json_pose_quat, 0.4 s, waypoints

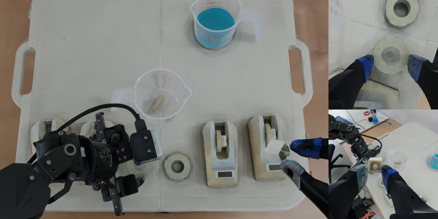R 230 -132 317, 47 82 -32, 82 -54 -17, 17. L 264 57 38, 10 -44 -89, -97 -24 1, 43. Camera 157 -10 733, 29 3 -96, 0 -100 -3
{"right": {"position": [0.230, -0.132, 0.317], "rotation": [0.337, -0.736, -0.341, -0.478], "gripper": 0.017}, "left": {"position": [0.264, 0.057, 0.038], "rotation": [0.149, 0.767, -0.597, 0.180], "gripper": 0.043}}

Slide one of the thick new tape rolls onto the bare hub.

{"right": {"position": [0.220, -0.109, 0.321], "rotation": [0.407, -0.647, -0.371, -0.527], "gripper": 0.000}, "left": {"position": [0.252, 0.064, 0.127], "rotation": [0.237, 0.741, -0.568, 0.269], "gripper": 0.000}}
